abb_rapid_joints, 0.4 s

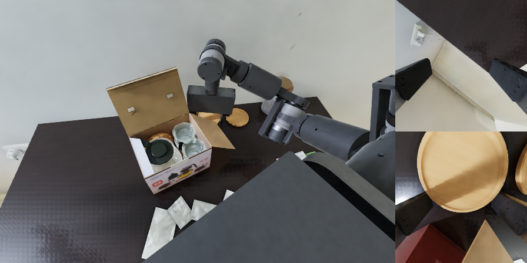R joints 146 -76 44 80 48 -112 -95, 492 -347 22, 1 1 -100, -66 -75 -1, 86. L joints -144 -62 134 -108 -53 116 27, 527 380 180, 22 0 -98, -97 -14 -21, 86. Torso joints 500. Base. Head -35 55. Camera 137 -47 601, 48 -33 -81, -57 -82 0
T_ROB_R: MoveAbsJ [146.1,-75.7,44.5,80.3,48.3,-112.3,-95.0], vmax, fine, tool0;
T_ROB_R: g_MoveTo 85.9;
T_ROB_L: MoveAbsJ [-144.5,-62.3,134.3,-108.5,-52.5,115.6,27.1], vmax, fine, tool0;
T_ROB_L: g_MoveTo 85.8;
Set_torso [499.9];
Set_base [0.0,0.0,0.0];
Set_head [-34.9,54.5];

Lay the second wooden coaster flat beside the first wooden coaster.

T_ROB_R: MoveAbsJ [145.2,-75.9,44.3,80.6,47.5,-111.6,-93.3], vmax, fine, tool0;
T_ROB_R: g_MoveTo 86.0;
T_ROB_L: g_MoveTo 86.0;
